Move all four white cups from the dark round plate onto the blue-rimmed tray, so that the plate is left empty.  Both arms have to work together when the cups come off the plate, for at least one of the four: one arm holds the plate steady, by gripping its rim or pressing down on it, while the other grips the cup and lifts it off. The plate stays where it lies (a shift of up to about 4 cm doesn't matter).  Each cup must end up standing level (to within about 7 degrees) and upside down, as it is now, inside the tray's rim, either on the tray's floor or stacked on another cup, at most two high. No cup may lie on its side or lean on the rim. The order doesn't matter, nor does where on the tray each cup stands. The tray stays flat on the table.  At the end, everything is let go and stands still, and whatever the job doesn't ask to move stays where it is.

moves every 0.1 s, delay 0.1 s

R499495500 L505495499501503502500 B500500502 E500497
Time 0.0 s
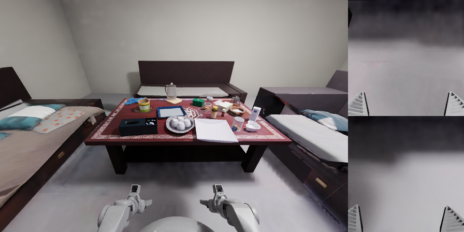C530 R563718350499587549600501500119e554612232 L452718349500586550600500500119e439612231 E500530

R498490500501500500500 L509490498503505504500
R494479498503500500500 L518478494506511509490
R491471496505500500500 L526468491509517513490
R489461495506500500492 L532462488511520516485
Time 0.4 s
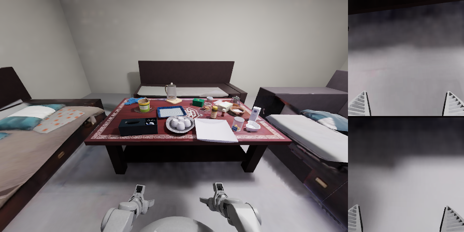C530 R562710351499585553600501500119e553611228 L460709348500582557598511484108e437610226 E500530

R488454493507500499492 L532460487511521517490
R487450493507500499492 L535459486511522517485
R487451493507500500500 L533458488512523518490
R487450494507500500494 L534458488512523517486
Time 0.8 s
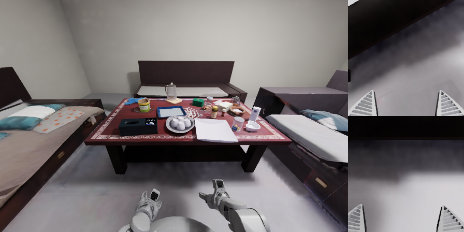C530 R557692350499579561600501500108e550608218 L474695344500573569586536462089e431607220 E500530

R487450494507500500500 L534458489512522517491
R487450494507501500494 L534459488512522518485
R488450494507501499495 L533458490512522518490
R488450494507500500493 L532457493512522518485
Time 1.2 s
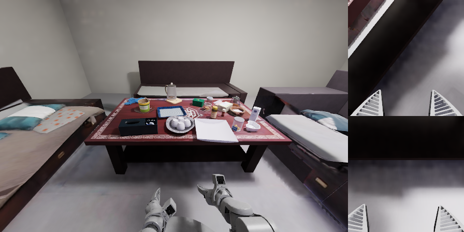C530 R552671349500572569600500500100e548604209 L490677338509560579558561447069e422604222 E500530

R489450495508500500500 L532457494512522518490
R489450495508500499494 L531456495513522518486
R489449495507500499500 L531455496513521518491
R491454496506501500494 L530457497513520517486
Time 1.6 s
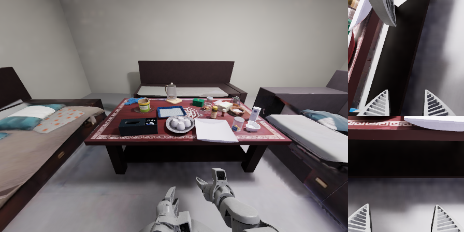C530 R546650347500564577600500500091e547600201 L506660332523550583522581445048e416604234 E500530

R492460496506501500500 L530457499512520516491e494497522
R493468497505500500500 L525464499510517514490e494497511
R495474498504500500500 L526474493507515511494
R497483498 L518483495505510507495
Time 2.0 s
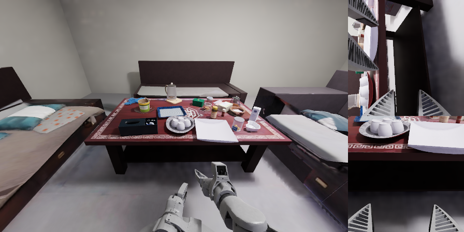C530 R542633347500557582600500499086e547597197 L519644330536543583487590458030e413603243 E500530

R498490498501500499500 L511487499504506504500
R499495499 L506494499502503502500
R500497500 L503497500
L501499500
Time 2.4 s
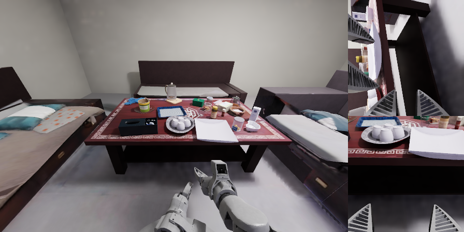C530 R542631346501557582600500499086e547597196 L522641329538542582482591462028e413603244 E500530

L501498500
L501498500
L501498500
hold
hold
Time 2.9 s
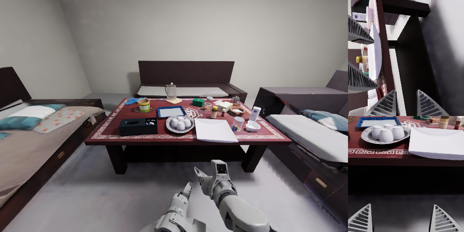C530 R542631346501557582600500499086e547597197 L522640330539542582482591462028e413602245 E500530

hold
B505501500
B510502500
B514503500
B518504500
B520505500
B521506500
B522506500
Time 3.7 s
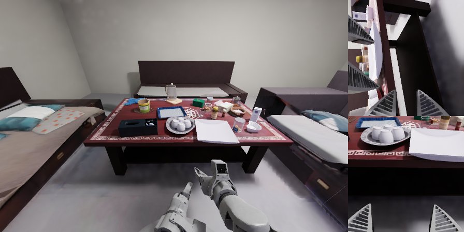C530 R537628346501557582600500499086e542595196 L517638330539542582482591462028e408600245 E500530

B522506500
B522506500
B522506500
B522506500
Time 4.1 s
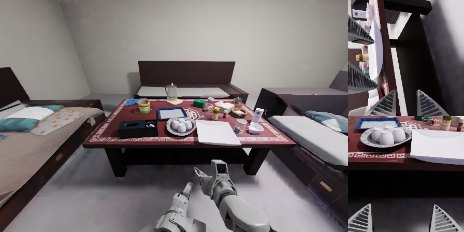C530 R539629347501557582600500500086e544595197 L519639330538542582482591462028e410601245 E500530

B522506500
B522506500
B521506500
B521506500
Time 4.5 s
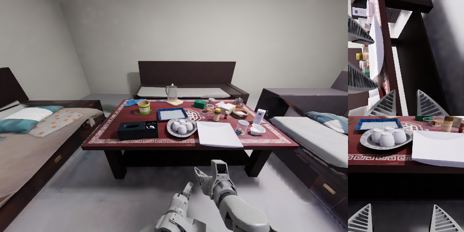C530 R539630347500557582600499500086e545597197 L519640330538542582482591462028e410602244 E500530

B521506500
B521506500
B522506500
B522506500
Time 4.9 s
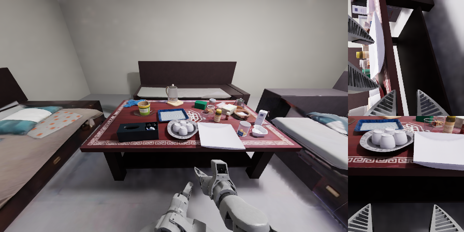C530 R539631347500557582600499500086e545597196 L519641330538542582482591462028e410603245 E500530

B522506500
B522506500
B522506500
B522506500
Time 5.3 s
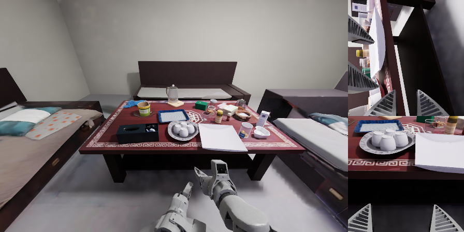C530 R540630347502557582600499499086e544596197 L520639331539542582482591462028e410601247 E500530

B522506500
B522506500
B521506500
B521506500
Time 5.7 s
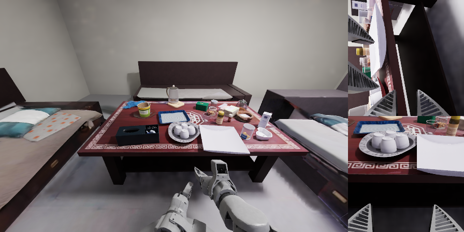C530 R540629346501557582600499500086e546595196 L520639330538542582482591462028e411601245 E500530

B521506500
B521506500
B522506500
B522506500
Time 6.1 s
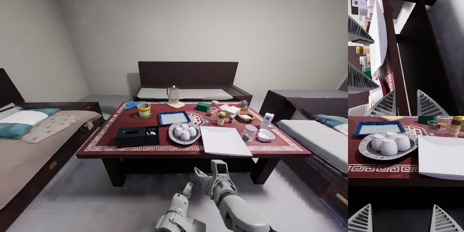C530 R537633344500557582600499500086e543599194 L517642327538542583482591462028e409604241 E500530

B522506500
B522506500
B522506500
B522506500
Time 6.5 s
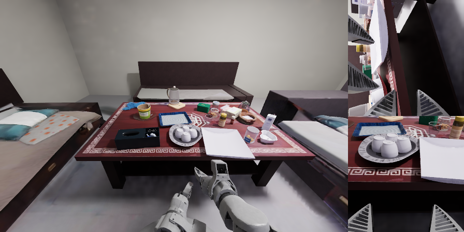C529 R541627348501557582600499499086e546593198 L521637332539542582482591462028e412599247 E500530

B522506500
B521506500
B521506500
B521506500
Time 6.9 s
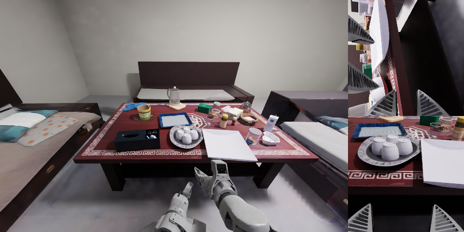C530 R540629345501557582600499500086e546596195 L520639329538542582482591462028e411601243 E500530

B521506500
B522506500
B522506500
B522506500
